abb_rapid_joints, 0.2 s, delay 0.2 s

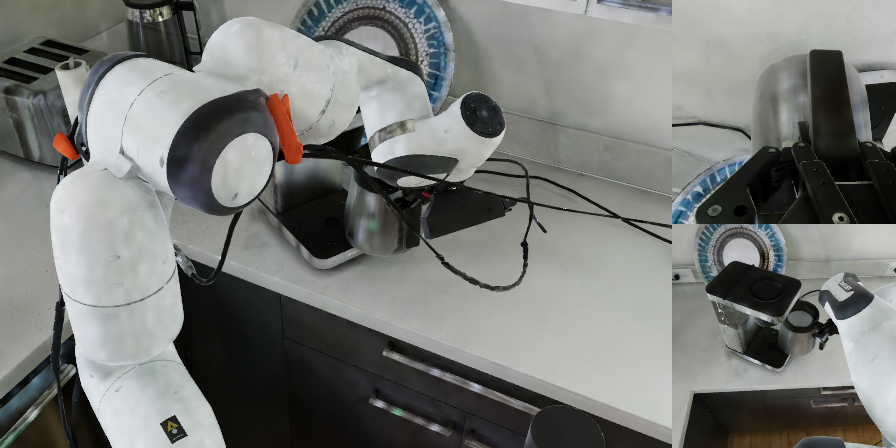R joints -58 2 11 -126 45 134 -100, 368 465 165, -17 51 -84, -94 -35 -2, 30. Camera 193 -501 909, 4 78 -63, 100 -5 0
MoveAbsJ [-58.4,2.0,11.2,-126.1,45.1,134.1,-99.7], vmax, fine, tool0;
g_MoveTo 29.7;

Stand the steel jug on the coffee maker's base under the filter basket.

MoveAbsJ [-54.6,-2.6,14.5,-131.3,46.6,139.4,-94.3], vmax, fine, tool0;
g_MoveTo 0.0;
